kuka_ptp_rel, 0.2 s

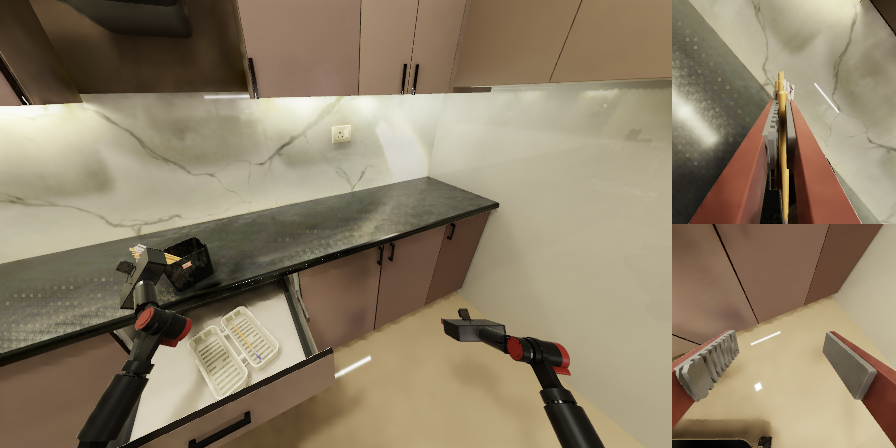R joints 112 -77 -86 -76 17 53 -9, 605 -404 -131, 73 0 -69, 0 -100 1, 70. L joints -98 -85 95 -104 64 53 -108, 617 621 155, 75 66 -3, 47 -50 73, 5. Torso joints 497. Base. Camera 100 1 579, 86 3 -51, 2 -100 -2

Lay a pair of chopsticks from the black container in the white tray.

L: GRIP(2.2)
